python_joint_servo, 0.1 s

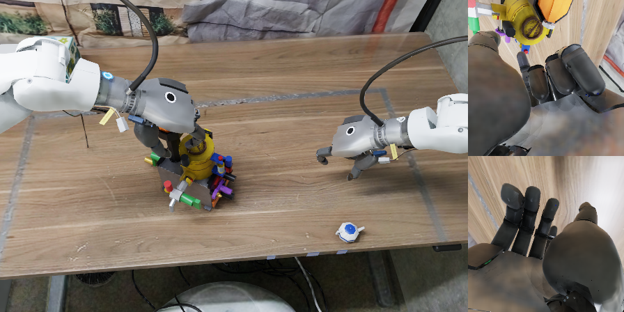R joints -38 -67 -19 -92 -45 57 27, 480 -286 106, -25 20 -95, 71 71 -4, 54, tips -68 131 239, -69 198 237, -92 134 186, -105 129 163, -107 127 139. L joints 10 52 40 -109 17 -47 -50, 451 69 257, 23 9 -97, 43 -90 2, 30, tips -72 140 219, -70 182 220, -36 153 135, -15 153 131, 1 157 123. Camera 23 -17 876, 55 -3 -84, -5 -100 0
right.servo_j([-0.668, -1.161, -0.328, -1.604, -0.790, 0.995, 0.478])
right.gripper.move(0.054)
right.move_thumb(-0.068, 0.131, 0.239)
right.move_index(-0.069, 0.198, 0.237)
right.move_middle(-0.092, 0.134, 0.186)
right.move_ring(-0.105, 0.129, 0.163)
right.move_little(-0.107, 0.127, 0.139)
left.servo_j([0.167, 0.913, 0.699, -1.894, 0.300, -0.816, -0.868])
left.gripper.move(0.030)
left.move_thumb(-0.072, 0.140, 0.219)
left.move_index(-0.070, 0.182, 0.220)
left.move_middle(-0.036, 0.153, 0.135)
left.move_ring(-0.015, 0.153, 0.131)
left.move_little(0.001, 0.157, 0.123)

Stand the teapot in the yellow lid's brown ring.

right.servo_j([-0.664, -1.159, -0.350, -1.483, -0.825, 1.121, 0.365])
right.gripper.move(0.057)
right.move_thumb(-0.068, 0.132, 0.239)
right.move_index(-0.069, 0.197, 0.237)
right.move_ring(-0.105, 0.129, 0.162)
left.servo_j([0.203, 0.967, 0.668, -1.929, 0.253, -0.719, -0.887])
left.gripper.move(0.033)
left.move_thumb(-0.072, 0.141, 0.219)
